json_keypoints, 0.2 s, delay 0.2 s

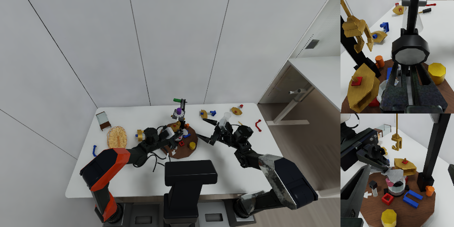R 308 -131 221, 52 85 -1, 85 -52 2, 91. L 315 -31 163, 47 -87 -18, -88 -44 -18, 6. Camera -75 21 831, 62 0 -79, -3 -100 -2
{"right": {"points": [246.0, -233.7, 222.9, 261.1, -102.4, 220.3, 355.8, -160.1, 222.6]}, "left": {"points": [259.2, 72.4, 183.7, 304.2, -37.0, 160.3, 326.7, -25.8, 164.8]}}

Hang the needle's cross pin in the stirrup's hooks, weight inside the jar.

{"right": {"points": [245.9, -233.8, 222.7, 260.7, -102.3, 220.2, 355.9, -160.2, 222.2]}, "left": {"points": [272.1, 78.8, 183.0, 319.9, -29.5, 160.7, 337.5, -20.6, 164.3]}}
